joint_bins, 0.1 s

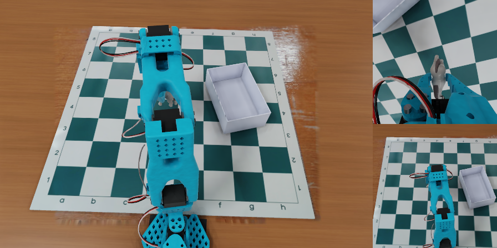R joints -11 18 -18 86 -24, 240 44 84, 12 3 -99, -96 27 -11, 20. Camera -82 -14 476, 54 3 -84, 7 -100 2

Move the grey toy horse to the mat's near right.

132 124 132 129 134 35
